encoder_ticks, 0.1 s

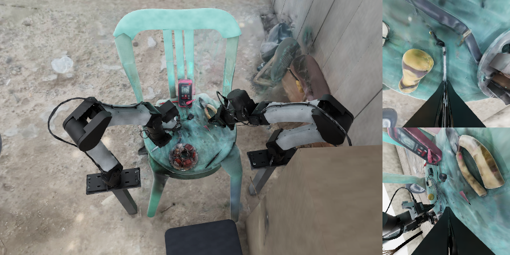R joints 46 61 19 0 -14 76, 172 -92 73, 33 69 -64, -25 -59 -77, 0. L joints -57 85 42 -41 0 1, 132 125 16, 6 -9 -99, -85 -53 0, 5. Camera -434 94 1055, 51 -9 -86, -16 -99 1
2575,2737,2266,2046,1890,2912,0,1399,3020,2526,1586,2046,2055,5

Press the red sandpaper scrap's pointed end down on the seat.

2578,2729,2271,2085,1878,2914,0,1398,3041,2517,1619,2044,2050,0
